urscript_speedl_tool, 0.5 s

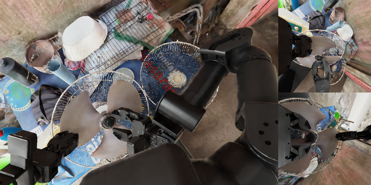R -99 623 69, -83 51 22, -7 -49 87, 51. L -231 552 13, 18 81 56, 97 -6 -24, 0. Camera 793, 1 95 30, 100 -1 0

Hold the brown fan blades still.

speedl(in_tool([0.006, -0.001, 0.010, 0.00, 0.00, 0.00]), a=5) # right
rq_move(97) # right
speedl(in_tool([-0.003, -0.008, 0.009, 0.00, 0.00, 0.00]), a=5) # left
rq_move(255) # left
